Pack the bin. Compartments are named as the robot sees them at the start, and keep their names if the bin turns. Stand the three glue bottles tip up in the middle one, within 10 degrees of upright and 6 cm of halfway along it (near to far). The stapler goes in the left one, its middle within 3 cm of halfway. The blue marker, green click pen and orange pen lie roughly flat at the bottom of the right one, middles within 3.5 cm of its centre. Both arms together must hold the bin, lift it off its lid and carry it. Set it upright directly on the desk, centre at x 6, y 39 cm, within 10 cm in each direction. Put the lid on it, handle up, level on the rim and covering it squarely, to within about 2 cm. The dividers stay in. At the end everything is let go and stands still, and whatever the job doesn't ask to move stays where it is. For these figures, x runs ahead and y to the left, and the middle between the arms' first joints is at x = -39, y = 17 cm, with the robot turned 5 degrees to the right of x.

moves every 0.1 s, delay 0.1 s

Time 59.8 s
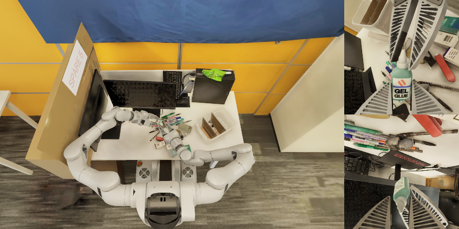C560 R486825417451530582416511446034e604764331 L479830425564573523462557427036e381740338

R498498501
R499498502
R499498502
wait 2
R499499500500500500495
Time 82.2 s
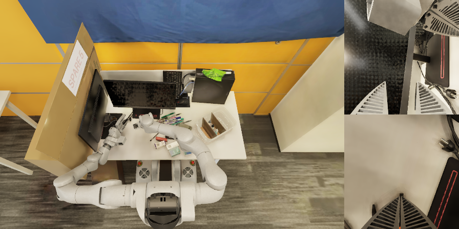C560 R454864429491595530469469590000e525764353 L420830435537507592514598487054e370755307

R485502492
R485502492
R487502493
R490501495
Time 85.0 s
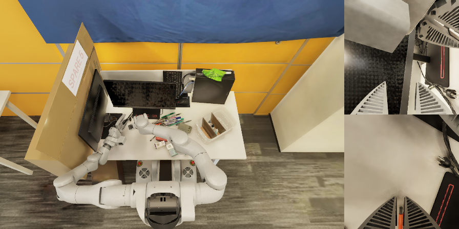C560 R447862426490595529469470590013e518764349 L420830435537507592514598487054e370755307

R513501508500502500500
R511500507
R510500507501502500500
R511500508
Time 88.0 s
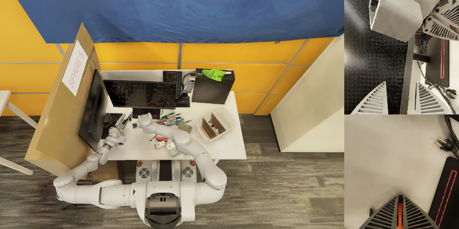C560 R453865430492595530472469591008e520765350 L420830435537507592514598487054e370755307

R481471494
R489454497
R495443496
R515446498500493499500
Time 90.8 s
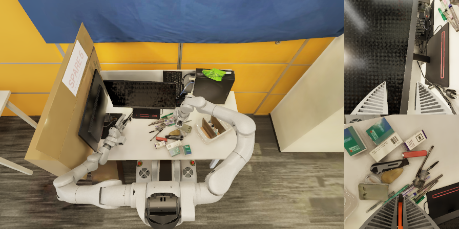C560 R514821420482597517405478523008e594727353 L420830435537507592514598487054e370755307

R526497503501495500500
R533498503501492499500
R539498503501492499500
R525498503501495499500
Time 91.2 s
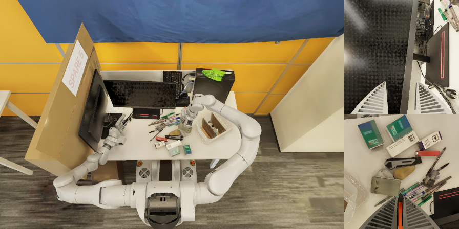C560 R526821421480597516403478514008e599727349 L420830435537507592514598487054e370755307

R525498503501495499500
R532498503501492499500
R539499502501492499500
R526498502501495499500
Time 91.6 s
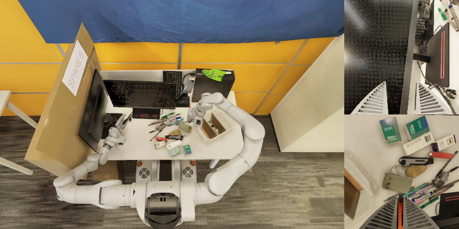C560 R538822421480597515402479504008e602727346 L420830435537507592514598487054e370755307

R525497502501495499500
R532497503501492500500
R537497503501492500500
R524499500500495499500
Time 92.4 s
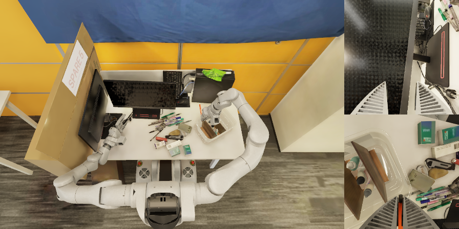C560 R561821424478596514403480485008e605730344 L420830435537507592514598487054e370755307

R524503496499495500500
R531500500500493499500
R536502498500493499500e503494497
R522501498500495500500e503490496
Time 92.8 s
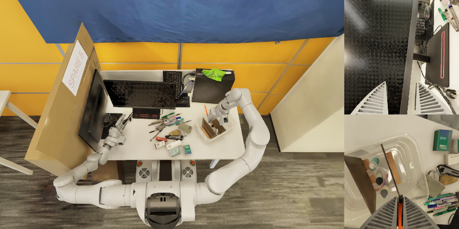C560 R573823423478597512405481476008e605731343 L420830435537507592514598487054e370755307

R522492507502495500500
R530493507503493500500
R536496505502492500500
R523496505502495500500
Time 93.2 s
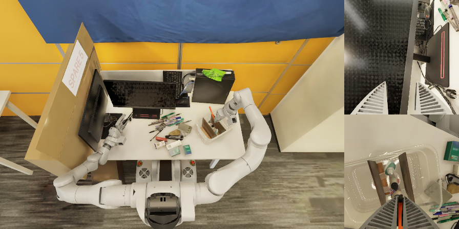C560 R585824422476597510408481467008e606729342 L420830435537507592514598487054e370755307

R522494507502495500500
R531497504502493500500e501490498
R534496506503493499500e501490499
R523489511504494499500
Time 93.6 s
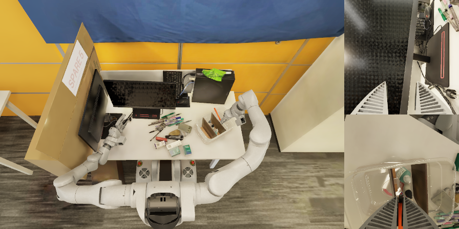C560 R596825422475597508411481459008e607727341 L420830435537507592514598487054e370755307

R519493508502495500500
R520497505501496500500
R519500503501496499500
R515501501501497499500
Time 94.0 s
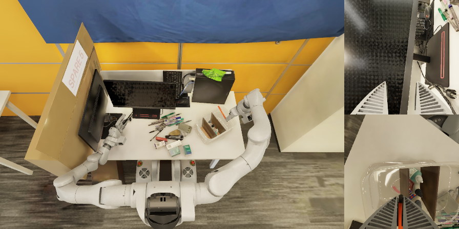C560 R604822425474596509414482452008e607726341 L420830435537507592514598487054e370755307

R512500500501498499500
R507496503501498500500
R505494506e495482505
R504491510502498500500
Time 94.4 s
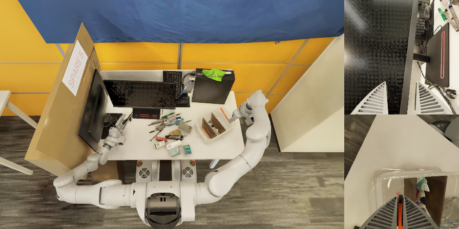C560 R609825422475597507415482450008e607725341 L420830435537507592514598487054e370755307

R503488512503497500500
R504492507
R504493506501498500500
R502494507
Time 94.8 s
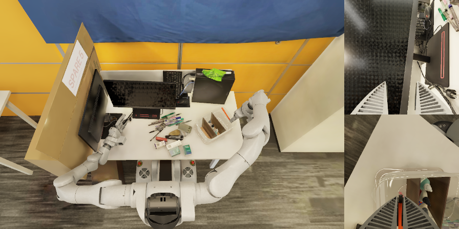C560 R612824423475597508416483448008e605720343 L420830435537507592514598487054e370755307

R500494507
R499494505
R499494505
R499495505
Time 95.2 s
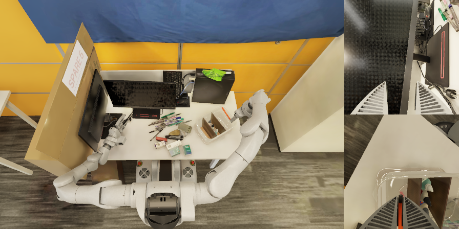C560 R612824424476597508417483447008e604717343 L420830435537507592514598487054e370755307

R499496504e502503498
R499497503e502503498
R502502497
R501502497
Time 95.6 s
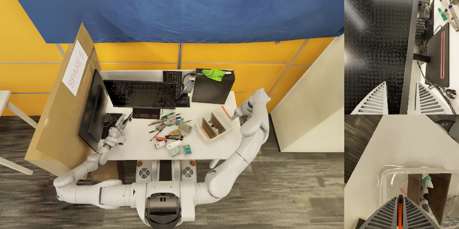C560 R612823425475597509417484447008e604717343 L420830435537507592514598487054e370755307

R498498503
R500498502
R500498502
hold
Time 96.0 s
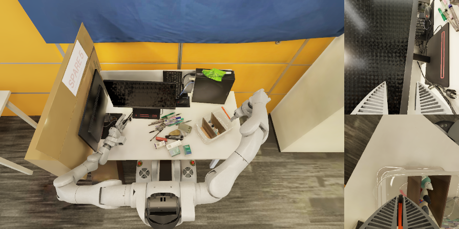C560 R612823425475597509417484447008e604717344 L420830435537507592514598487054e370755307

Re502504498
Re503504498
Re503504498
R497515498498500496500
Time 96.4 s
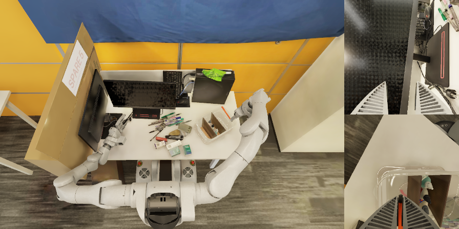C560 R612823425475597509417484447008e603717344 L420830435537507592514598487054e370755307

R494529496495501492500
R492533493494501491500
R492535494496500494500
R492538494497500497500e497526505
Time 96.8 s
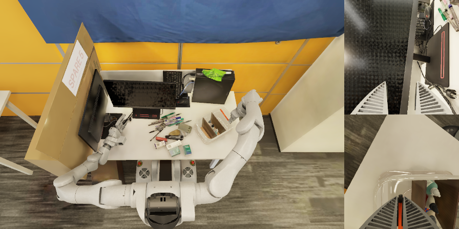C560 R611832425485599505415490448007e601718347 L420830435537507592514598487054e370755307

R494537493497500498500e498528504
R503540488497502498500
R501538493
R496534495
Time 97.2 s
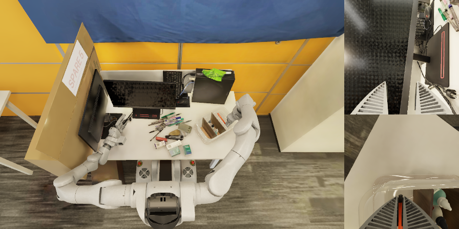C560 R609845424488599504415492449007e599727349 L420830435537507592514598487054e370755307

R497522497
R497518497
R496518499
R497518498
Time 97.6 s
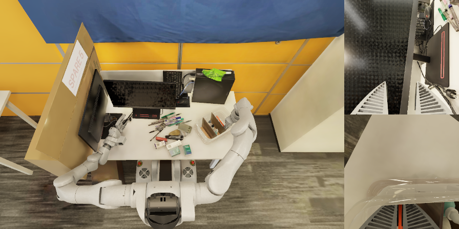C560 R608854423488599503414492449007e598732350 L420830435537507592514598487054e370755307

R498516498
R497513499
R497511499
R498507499
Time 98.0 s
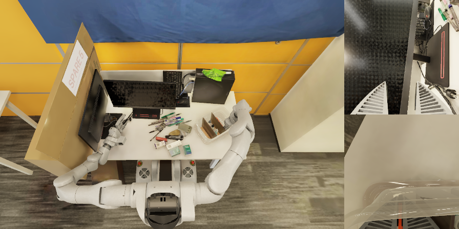C560 R608858423488599503414491449007e597736350 L420830435537507592514598487054e370755307

R498507499
R497507500
R497508499
R497509499
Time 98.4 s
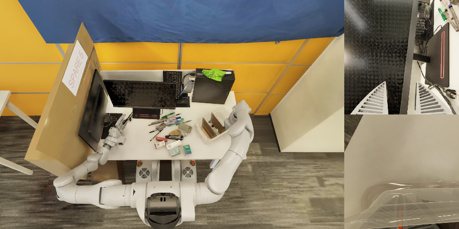C560 R608860422488599503414491449007e597738350 L420830435537507592514598487054e370755307

R498507500
R498505500
R497503499
R496502499
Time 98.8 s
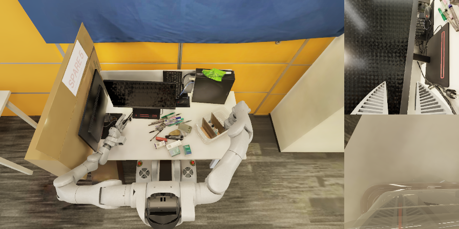C560 R608862423489599503414492449007e596739350 L420830435537507592514598487054e370755307

R497502499
R497502499
R498502499
hold
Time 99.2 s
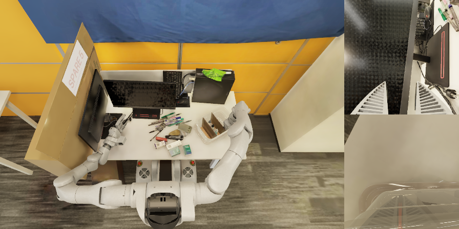C560 R607862422488599503415491449007e596739350 L420830435537507592514598487054e370755307

hold
hold
hold
R500500500500500500512
R500500500500500500512
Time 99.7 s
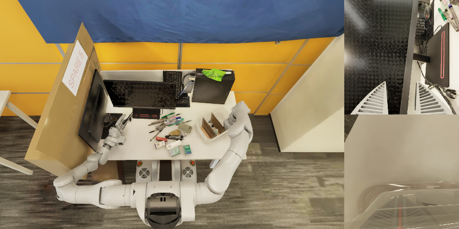C560 R607862422488599503415491449009e596739350 L420830435537507592514598487054e370755307

R500500500500500500508
hold
hold
hold
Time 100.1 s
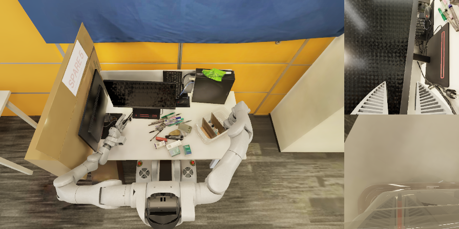C560 R607862422488599503415491449017e597738350 L420830435537507592514598487054e370755307

R502477501
R504454502
R509439504
R509437504
R507438504
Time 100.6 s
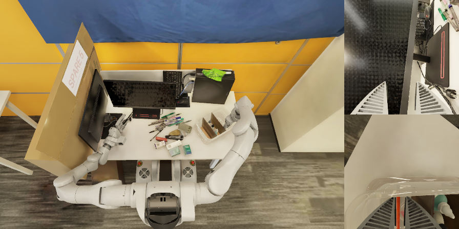C560 R607846423487599502415490449017e599727349 L420830435537507592514598487054e370755307

R505439505501502499500
R490458508502508499500
R477478509502514499500
R476489506501511500500e499497500
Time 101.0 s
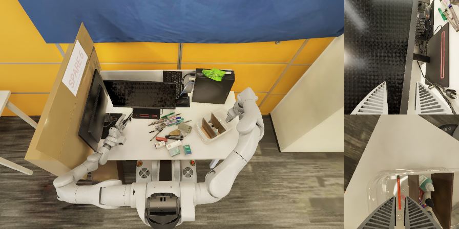C560 R605828425488599506411492456017e600716348 L420830435537507592514598487054e370755307

R477496504501511500500e500502501
R475504503501515500500
R477505500500512501500
R477505500500511501500
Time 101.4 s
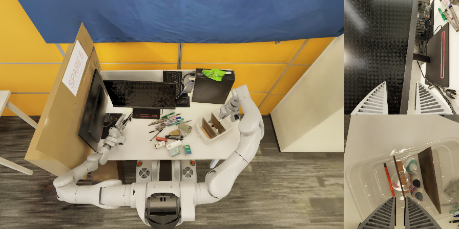C560 R593826430488599511404492472017e599716348 L420830435537507592514598487054e370755307

R471505504501514501500
R476505501500511500500
R477505501500511501500
R470505505501513502500
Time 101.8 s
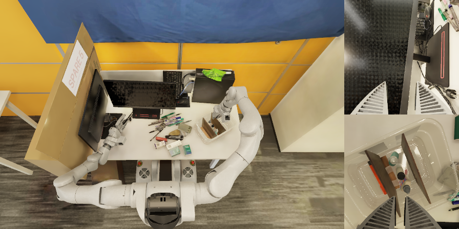C560 R582827432489598515401491490017e599717348 L420830435537507592514598487054e370755307

R475504506501510501500
R475504506502511501500
R469504508502513502500
R477503506502511501500
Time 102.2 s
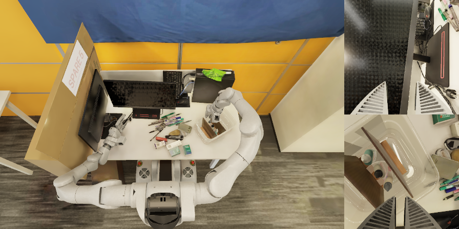C560 R569829434489598519401487508017e600718348 L420830435537507592514598487054e370755307

R477503507502511501500
R471503508502513502500
R476502507502511502500
R474503506502511502500
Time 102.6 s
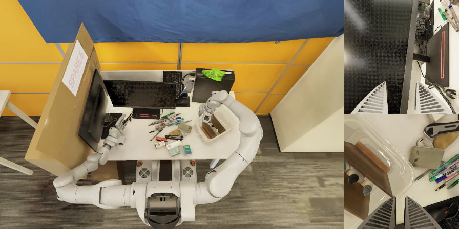C560 R558830437490597524405484525017e599718349 L420830435537507592514598487054e370755307

R468504508503513503500
R473504506502510502500e497509504
R473504506502511502500e496511505
R470508505502514504500
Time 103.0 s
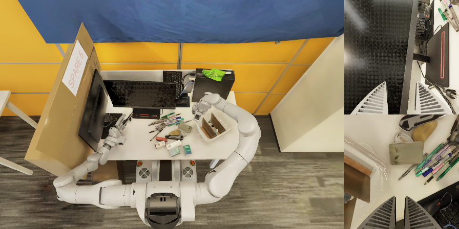C560 R547830441491595529411479540017e598719350 L420830435537507592514598487054e370755307

R474507504501510503500
R473505505502510503500
R468505507503513504500
R473505504502510503500
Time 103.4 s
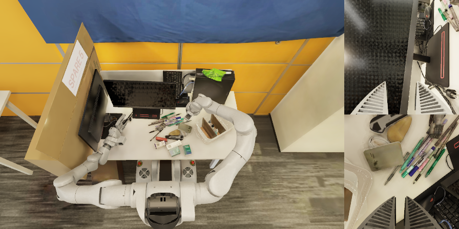C560 R535832444491594534421473555017e594722353 L420830435537507592514598487054e370755307

R473507505501510503500
R467508507502513504500
R472509505502510503500e484517510
R473513504502509504500e484521509
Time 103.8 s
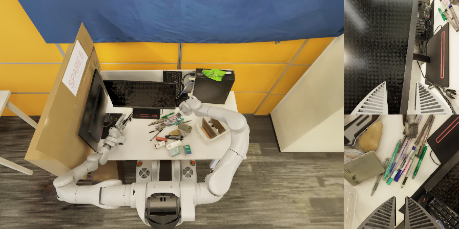C560 R523833447492592538433467567017e587726358 L420830435537507592514598487054e370755307

R472518505502512504500
R473517504502511504500
R474520505502509504500
R475525505502510504500
